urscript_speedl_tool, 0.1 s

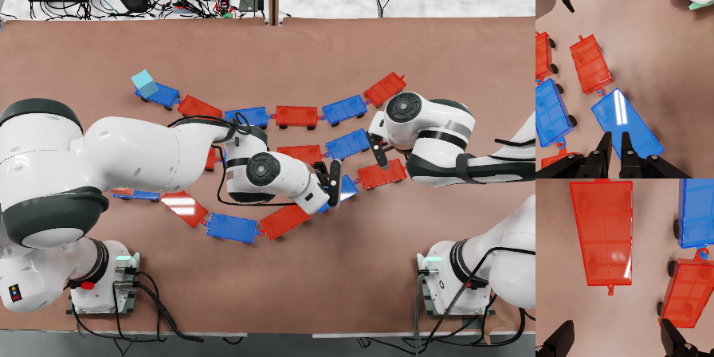R 416 902 411, 38 92 13, -28 -2 96, 89. L 164 885 293, 52 84 15, -13 26 -96, 14. Camera 1041, -1 94 34, 100 1 0

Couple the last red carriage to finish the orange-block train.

speedl(in_tool([-0.027, -0.001, -0.029, 0.01, -0.02, -0.02]), a=5) # right
rq_move(0) # right
speedl(in_tool([0.003, -0.001, -0.017, 0.00, 0.00, 0.00]), a=5) # left
rq_move(96) # left
